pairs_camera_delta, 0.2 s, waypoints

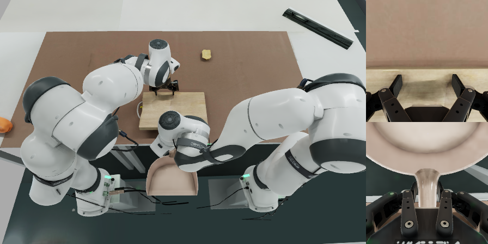R -48 133 937, -1 42 91, -100 -1 -1, 40. L -97 -150 1061, -1 43 90, 100 -1 2, 87. Camera 920, 2 -43 -90

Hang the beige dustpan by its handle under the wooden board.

R: position x=-6 y=-35 z=+18 rotation rx=-0.9 ry=-0.8 rz=-1.3 grip=-40 | L: position x=-4 y=+10 z=+13 rotation rx=+0.0 ry=-0.6 rz=+0.1 grip=+1
